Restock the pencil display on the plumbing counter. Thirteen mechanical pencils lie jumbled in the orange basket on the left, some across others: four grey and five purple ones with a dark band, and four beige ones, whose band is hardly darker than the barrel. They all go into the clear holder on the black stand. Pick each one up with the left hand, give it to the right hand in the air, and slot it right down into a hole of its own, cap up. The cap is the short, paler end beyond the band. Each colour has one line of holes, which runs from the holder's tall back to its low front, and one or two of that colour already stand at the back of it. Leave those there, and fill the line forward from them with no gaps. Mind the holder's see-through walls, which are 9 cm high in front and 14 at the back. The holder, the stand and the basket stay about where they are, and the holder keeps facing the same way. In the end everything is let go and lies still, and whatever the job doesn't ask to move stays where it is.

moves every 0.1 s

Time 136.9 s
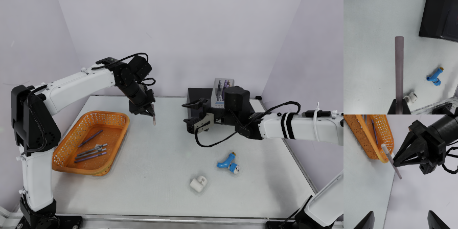C541 R509606372410523537485404523060 L483616383543589517588455513007

R452498475534493492500 L522468491511514489494
R453506491521498495500 L515468495510509491494
R451511500513502497500 L512468496510506492494
R457502504509503500500 L511468496509505492494
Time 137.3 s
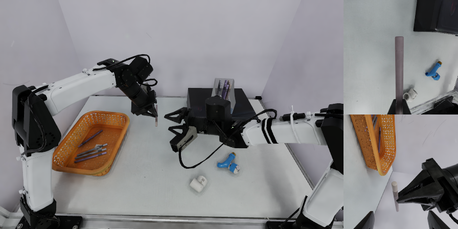C541 R494612367409524534476403504060 L485616382546587516588453507007

R464493504508504503500 L510469497509504492494
R479487504506504504500 L508470497508503493494
R489484504505504504500 L506476497506503494494
R494484502504503503500 L505486498503502497494
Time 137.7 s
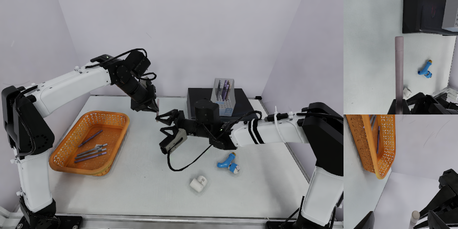C541 R488614367410523536476403501060 L487609382551583520585447502007

R496484501504502503500 L503497500
R495485500504501503474 L501504502
R496486499503501503474 L501504502
R496487499503501503483 L501504502
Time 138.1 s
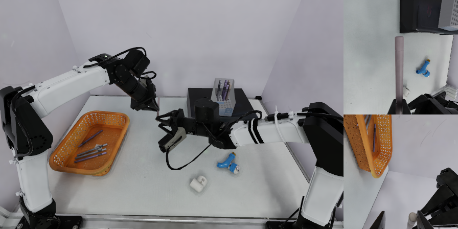C541 R487612368410520538478403499035 L487607381553582520584446500007

R498493499 L501504502
R499495500 L500504502
R500495500 L500506501
R500496500 L499506500
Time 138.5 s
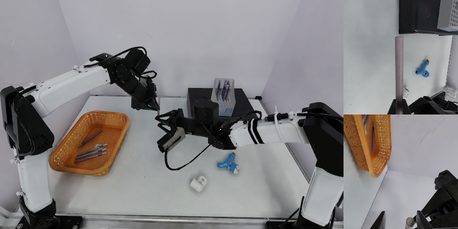C541 R486611368410520538478402499034 L488608382553582521584446500007

R500497499 L499505500
R500497499 L498502499
R500498499 L498500499
R500498499
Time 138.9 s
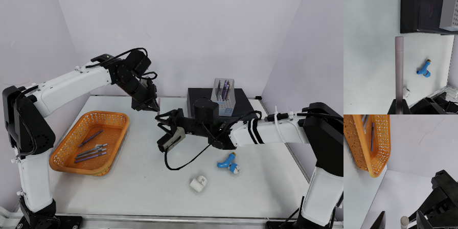C541 R486611368410519539478402498034 L487609382552583520584447501007

hold
hold
hold
hold
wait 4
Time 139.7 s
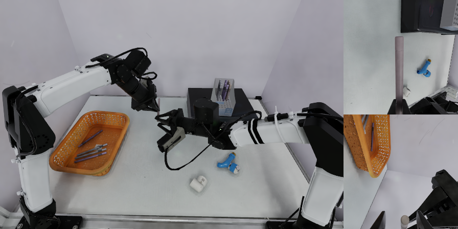C541 R486611368410519539478402498034 L487609381552583520585447501007

R501499500500500500466
R501499500500500500466
R501498500500500500482
R501502500499500499494
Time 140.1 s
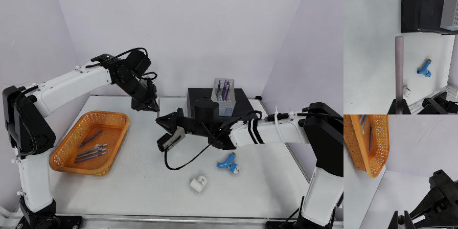C541 R486610368410518538479402498007 L487609381552583519585447501007

R501502500499500499494
R501502500499500499494
R501502500
R501502500
R501502500 L500499500501500499520
R501502500 L500500500501500500520
R501502500 L500500500501500500518
hold
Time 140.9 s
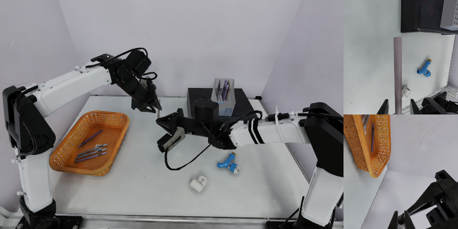C541 R486611368410520538478402499007 L487609381552583519585447501026

hold
hold
R500498501 L492488500
L484477499
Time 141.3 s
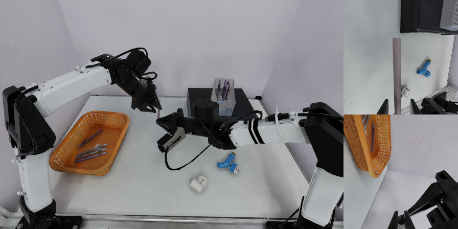C541 R486611368410520538478403499007 L487608381552583520585447501026

L470476504503501504495
L457475509506503507495
R512492505494503504494 L440494520511506514500
R524486510488507507494 L430512526515508520500
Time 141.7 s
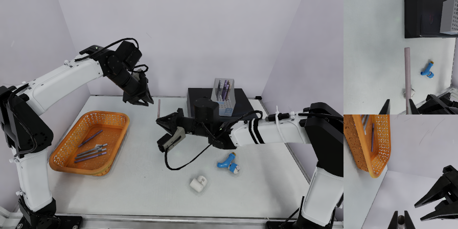C541 R487609368410519539479402500007 L477603386549584524587451496022

R544476517476512513494 L421526528517512527500
R561474523465517517494 L416536529517514531500
R571478527457519519494 L413536529517517533500
R571483526452518520494 L410535528517518535500
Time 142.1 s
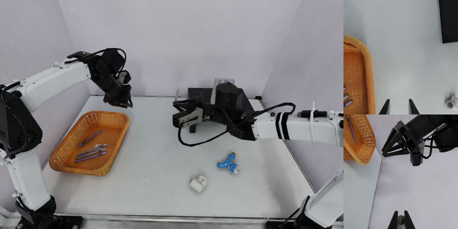C541 R505593376415512551501403524007 L453615393528591531596477482022

R568490523449517520494 L408531520514519536500
R567497522446516520494 L408528515512521537500
R565496522445516521494 L410525508508521536500
R564489523446516522494 L411525503504521536500
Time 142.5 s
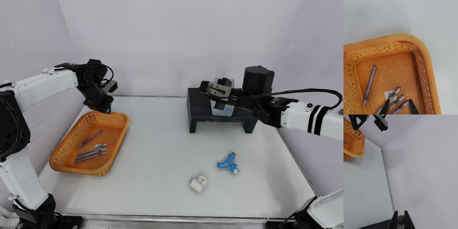C541 R524585383422517560525420555007 L430624396507593535594506468022

R564483522447516523494 L423521499501518532500
R564484520446515524494 L434518496499517529500
R563490523446515523494 L447520495499514524500
R561496526447514523494 L454524495498512521500
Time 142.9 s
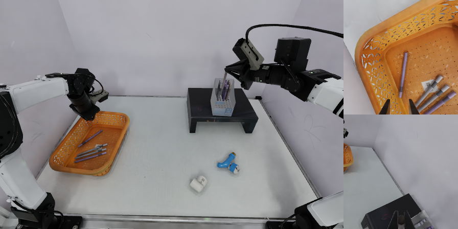C541 R550567394431523569558460571007 L408633394486593535582531452022

R548512540454509518494 L465525497499508515500
R537530551459505514494 L475524500500506511500
R523547557468500509494 L485515502501503507500
R516553556476498506494 L490508503501502505500
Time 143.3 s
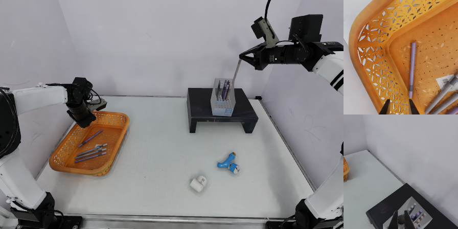C541 R564566410434533568568489572007 L403640393480591535576537447022

R508559543483497504494 L492502503501500503500
R503559532489496503494 L492501501
R500555521493496502494 L492502499
R500553517496496502494 L492503498
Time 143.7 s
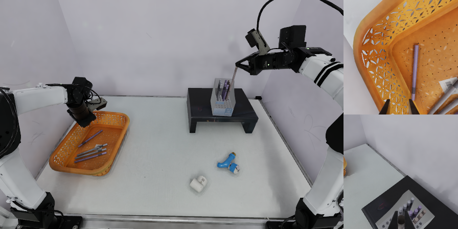C541 R566578418433538564568496573007 L402640394479591537575539447022

R502550516497497501494 L493503498
R504547515497498501494 L495503498
R505540513497498501494 L497503498
R505536511498498501494 L499503498
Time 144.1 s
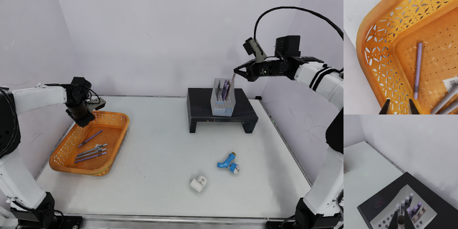C541 R567585420433538564568497573007 L401640394478590537575540448022

R504533509497497501494 L500503498
R503533508497497501494 L500503498
R501530507496497501494 L500503498
R501529506496497500494 L500502499
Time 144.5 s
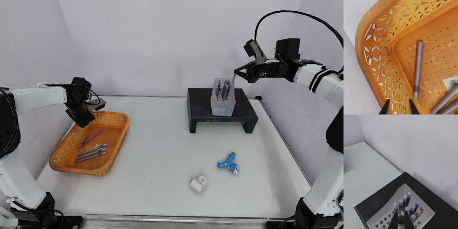C541 R568586421433537564568497573007 L401640394477590536575540448022

R500528506496497500494 L500502499
R500528506496497500494
R500528506495497500494
R500529506495497500494
R501527505495498500494
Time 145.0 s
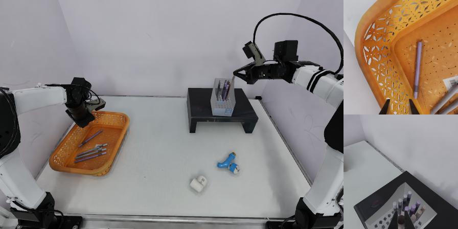C541 R567590422432538562567498574007 L401640394477590536575540448022

R501520502497499500494
R500506500
R499495499
R499491500
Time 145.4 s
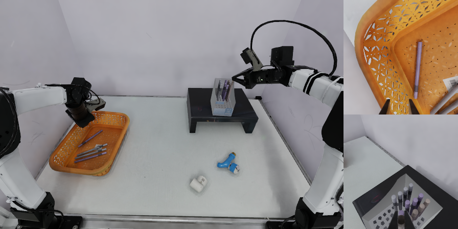C541 R568595422431540561566500575007 L401640394477590536575540448022

R500493499
R500494499
R500494499
R500494499
R500495499
R500495499
R500495499
R500501500499500500494 L501514499
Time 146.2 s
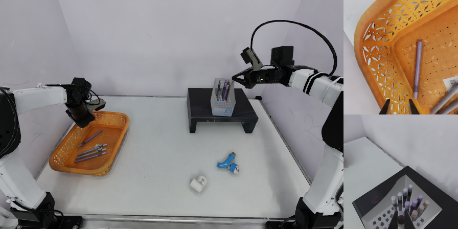C541 R568595423431540561566500575007 L401640394477591536575540447022

R500507502 L501527499500501500500
R500510503498500500494 L501542499
R500513504497500500494 L501546505503502500500
R500515504496500500494 L502535511505502500500
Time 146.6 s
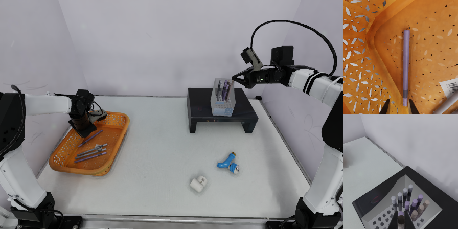C541 R568595423431540561566500575007 L400655389477593529575536445022

R500517505496500500494 L502523515507502499500
R500517505496500500494 L503512518509502499500
R500517505496500500494 L503509516508502499500
R500517505496500500494 L503510513507501499500
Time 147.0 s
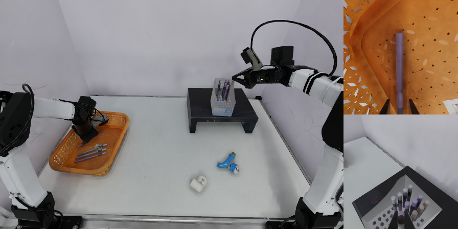C541 R568595423431540561566500575007 L400661390477592532574538445022

R500517505496500500494 L503511512505501499500
R500515504496500500494 L503508510505501499500
R500509502 L503505510505501499500
R500502500 L502504508504501499500
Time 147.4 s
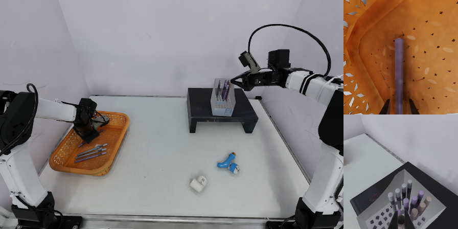C541 R568600424431542559566502575007 L400663392477591535574539446022

R500498499 L502504506
R500497499 L502504504
R500497499 L502504503
R500497499 L502504503
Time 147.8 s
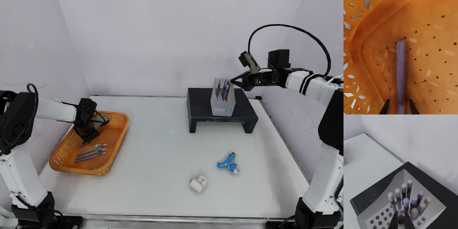C541 R568600424431542559566503575007 L400663392477591536574540446022

R500497499 L502504503
R500497499 L502504502
R500497499 L502504501
R500498499 L502504499
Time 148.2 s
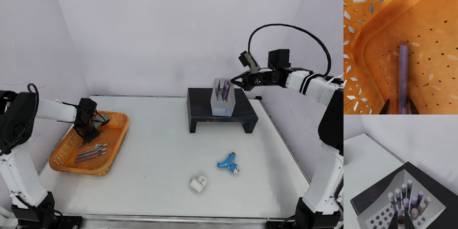C541 R568599424431542559566503575007 L400663393477590538574541447022

L502504498
L501504497
L501504497
L501504497
L501504497
L501504497
R500502500 L501503497
R500506501499500500494 L501501497
R500507502 L501502497498500500492
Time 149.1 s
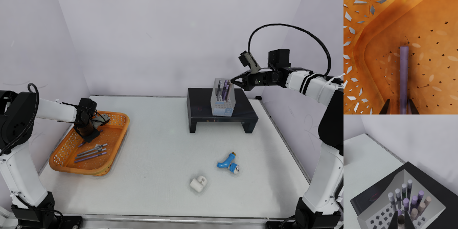C541 R568599424431542559566503575007 L400663394477590538574541447020

R500509502498500500494 L502503497498500500492
R500509502 L501503497498500500482
R500509502 L501502497498500500486
R500508502 L501501497499500500493
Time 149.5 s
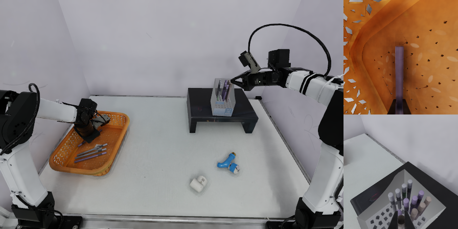C541 R568599424431542559566503575007 L400664394477590538574541447008

R500509502 L501501497498500500494
R500508502 L501500497498500500494
R500508502 L501500497
R500506502 L501501497
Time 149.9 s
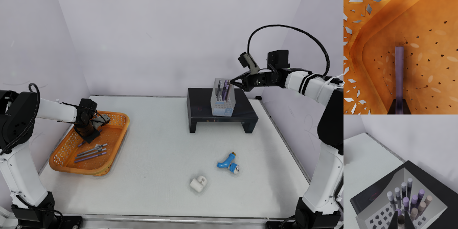C541 R568601424431543559566504575007 L400664394477590538574541447008

R500503501499500500516 L502484497
R500500500500500500516 L503467496
R500484500501500500514 L507439492500501499494
R500470500 L511412490504502497494
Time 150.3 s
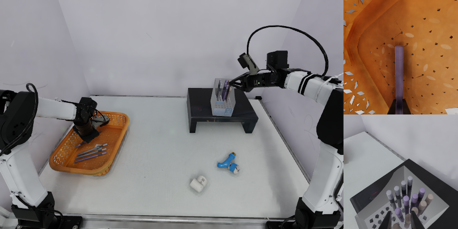C541 R568601424431543558566504575022 L400660390477592531574537444007

R493461494506498497538 L515391499515505491494
R485462486511495495538 L517383506522506486494
R472481472518491490525 L533402510520503479494
R461488460526487486500 L548422513514500475494
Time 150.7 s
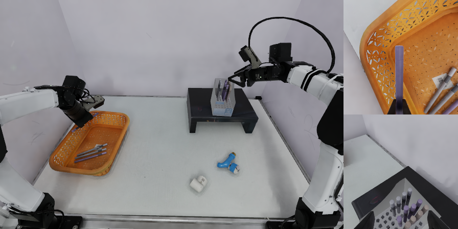C541 R567594424431542559564499576059 L404634391487588545576538447007

R447490449536483483500 L568439517507493470494
R442486449546481481500 L584447517502488465494
R443486453552481480500 L598455512497485462494
R445489455554482480500 L599459505492482461494
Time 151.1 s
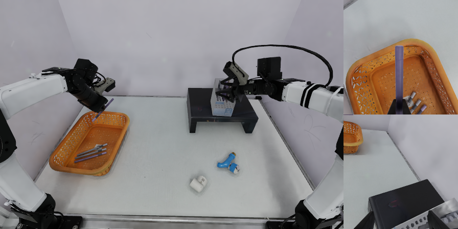C541 R547598404423536553541464584059 L429620397511588547587514453007

R446490456555482481500 L597462495488479461494
R446491456556483481500 L598462490485478462494
R447490455557483482500 L597466480481477464494
R447490454557483482500 L597469474478477465494
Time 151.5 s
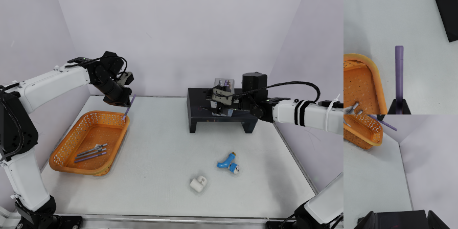C541 R528603389417529547512425566059 L459615395532588536593479470007

R448490455555483483500 L589474470477479469494
R449491455554484484500 L581475468477480472494
R450494459550486486500 L562475475481483477494
R451498463545488487500 L547475480486486481494
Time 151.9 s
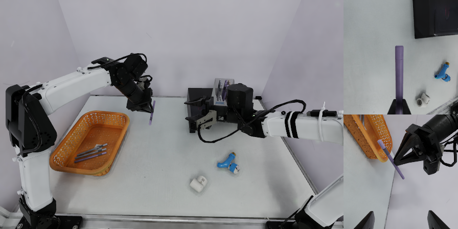C541 R511603373410522538488404526059 L482615386545587522589456492007

R453503475535493490500 L528475489492490486494
R455510486526497493500 L516475496498493490494
R456513497517501496500 L510474500501496492494
R456505504512503500500 L508475501503498493494
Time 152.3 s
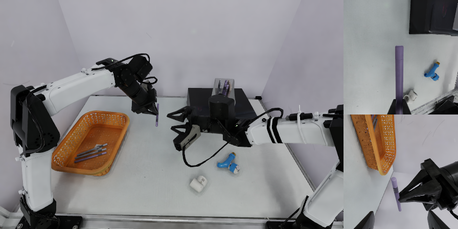C541 R496611366409524533476403505059 L486615383548586518587451502007

R461495506510504503500 L508475501504500494494
R467490505508505504500 L508476501505500494494
R481488504507505504500 L507478501505500495494
R490487504506505504500 L504484500503500496494
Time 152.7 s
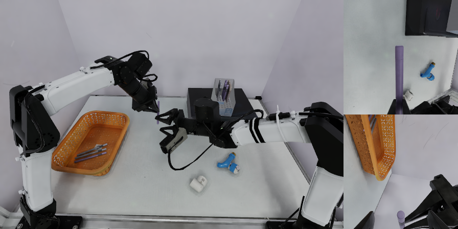C541 R487613367409524534475403502059 L487612384550585520586449503007

R496486503505504504500 L502486501503500497494
R497486503505504504500 L502487501503501497494
R497487502505503504475 L501490500503501498494
R497487502504503504475 L500493500
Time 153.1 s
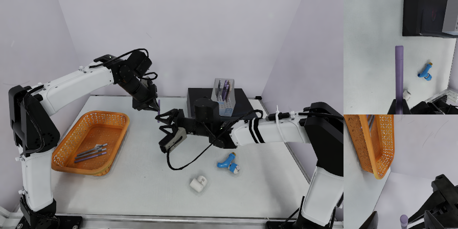C541 R487612367409523536476403501051 L487610384551584520585447502007

R497489501504502503483 L500494500
R497492500503501502500 L500495500
R498494500 L500497500
R499497500
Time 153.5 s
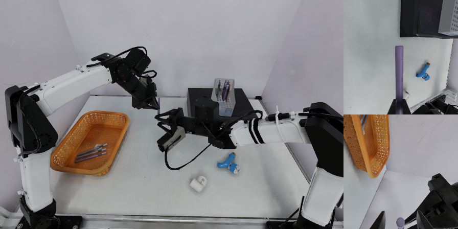C541 R486610368410519538479402498035 L487608384552582522584446501007

L500503500
L500504500
L500504500
L499504500
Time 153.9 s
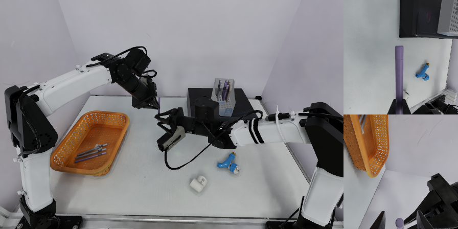C541 R486609368410519539479402497035 L487608384553582522584446501007

L499504499
L499504499
L499504499
L499504499
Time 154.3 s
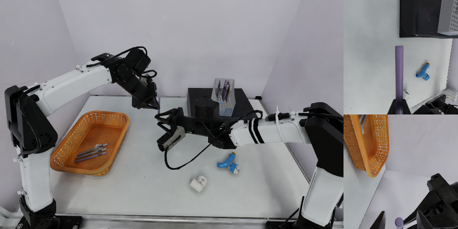C541 R486609368410519539479402497035 L487608384553582522584446500007

L499503499
L500502500
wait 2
R500503501
R500505501
R500505501
R500505501
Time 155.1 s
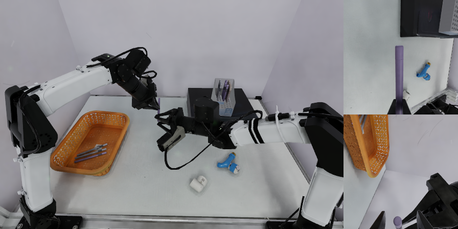C541 R486610368410519538479402497035 L487609384552582522584446501007

R500504501
R500503501
R500503501
hold
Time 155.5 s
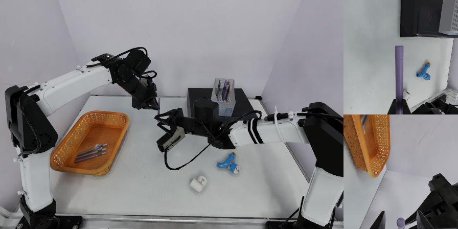C541 R486610368410519538478402498035 L487609384552582522584446501007

hold
hold
hold
hold
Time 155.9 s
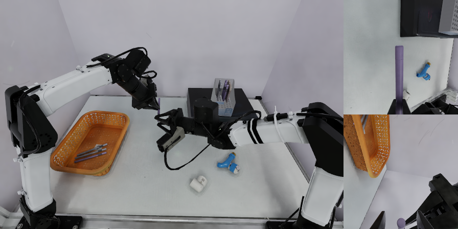C541 R486610368410519538478402498035 L487609384552582522584446501007

hold
hold
hold
R501501500499500500465
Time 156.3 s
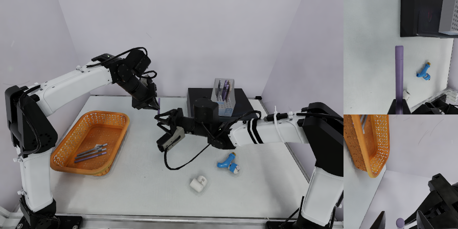C541 R486610368410519538479402497027 L487609384552582522584446501007

R501501500499500500465
R501501500499500500481
R501501500499500500494
R501501500499500500494
R501501500499500500494
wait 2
L500500500500500500520
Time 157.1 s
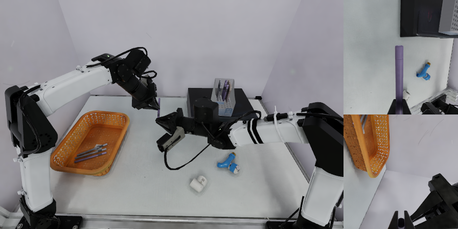C541 R486610368410519538479402497007 L487608384552582522584446501007

L500501500500500500520
L500501500500500500518
hold
hold
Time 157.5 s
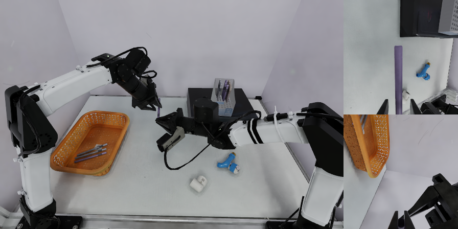C541 R486610368410519538479402498007 L487608384552582522584446501026

hold
L492490500
L485479499
L470476500502503503492
L458479500504507506491
R511494504493503503494 L438500503506514513493
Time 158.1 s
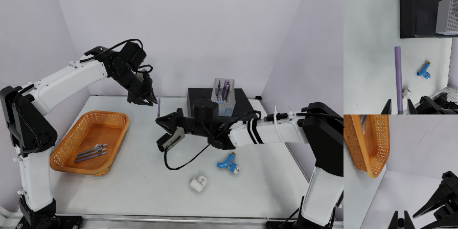C541 R486610368410519538479402499007 L482604385551583522586449497018

R522488509487507507494 L426512503510520517500
R541475516476512512494 L418519497513527520500
R557459523468517518494 L413526491514533523500
R567444527463520523494 L412529486514537523500
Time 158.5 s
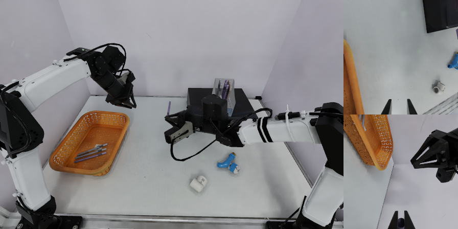C541 R494610372412522543485403518007 L462610387542589521590463478018

R569442526460521525494 L412531483513540524500
R568452523456520525494 L414534476511542523500
R566464522453519523494 L416533471509544522500
R565466523452518523494 L423533463506545520500
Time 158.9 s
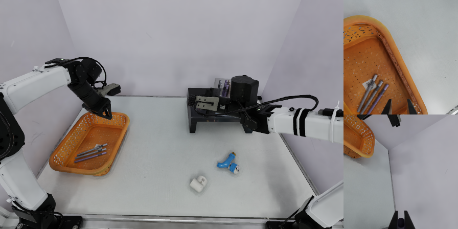C541 R519593383420521557519419556007 L434622381528595516580486442018

R564459523453519524494 L427532459505545518500
R564454521454519525494 L440529459503542515500
R564453517454518525494 L450526461502538512500
R563458519454517525494 L462527468501532509500
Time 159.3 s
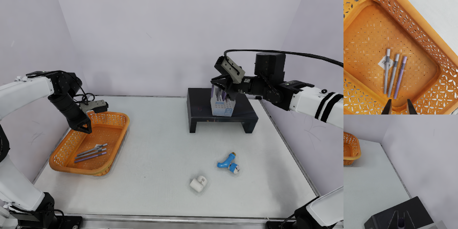C541 R537582392428527564546450573007 L417630372520597510559496420018

R563464522454516524494 L468531471500527507500
R552481534461512519494 L477531479500519505500
R541501545467507514494 L485529487501512503500
R526522549475502508494 L491518494502507502500
